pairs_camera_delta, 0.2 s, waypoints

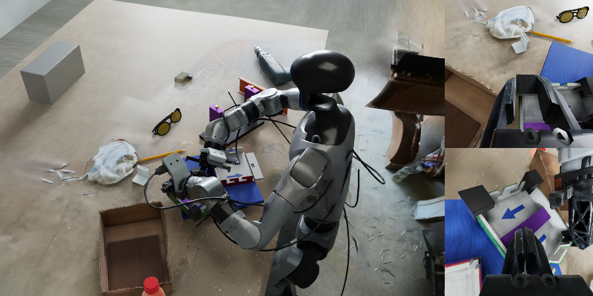R -57 112 1321, -25 96 -15, -92 -28 -27, 0. L -148 101 1308, -52 -1 85, 77 -43 47, 24. Camera 1047, 0 -75 -66

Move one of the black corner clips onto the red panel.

R: position x=+0 y=+3 z=+8 rotation rx=+0.0 ry=+2.1 rz=-0.2 | L: position x=+0 y=-20 z=-14 rotation rx=+1.2 ry=-0.3 rz=+0.8 grip=-24
